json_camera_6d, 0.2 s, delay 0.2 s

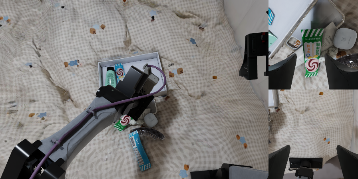R 320 -52 518, -2 -14 99, 100 -10 1, 87. L -5 64 750, 28 4 96, 76 60 -25, 53. Camera 810, -2 -36 -93
{"right": {"position": [0.320, -0.052, 0.518], "rotation": [-0.094, -0.986, -0.140, 0.995, -0.096, 0.008], "gripper": 0.087}, "left": {"position": [-0.005, 0.064, 0.750], "rotation": [0.580, -0.802, -0.141, 0.764, 0.596, -0.246], "gripper": 0.053}}

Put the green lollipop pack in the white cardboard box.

{"right": {"position": [0.320, -0.052, 0.518], "rotation": [-0.093, -0.986, -0.141, 0.995, -0.096, 0.008], "gripper": 0.087}, "left": {"position": [-0.006, 0.072, 0.760], "rotation": [0.587, -0.798, -0.136, 0.761, 0.602, -0.243], "gripper": 0.053}}
